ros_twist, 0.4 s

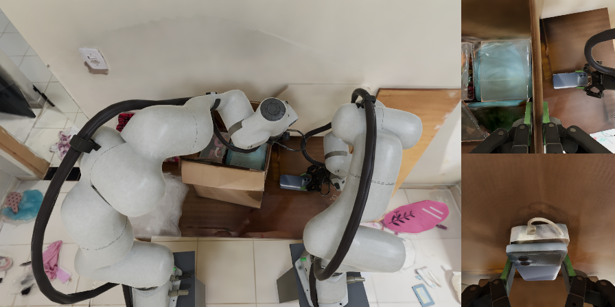R 399 -356 31, 12 56 -82, -98 21 0, 63. L 435 -160 395, 32 -13 -94, -25 -97 5, 15. Camera -136 18 1304, 50 -2 -87, -7 -100 -2

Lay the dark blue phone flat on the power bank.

right_twist: {linear: {x: 0.000, y: 0.001, z: 0.000}, angular: {x: 0.00, y: 0.00, z: 0.00}}
right_gripper: {position: 0.023}
left_twist: {linear: {x: -0.004, y: -0.020, z: -0.017}, angular: {x: 0.05, y: -0.01, z: -0.01}}
left_gripper: {position: 0.000}
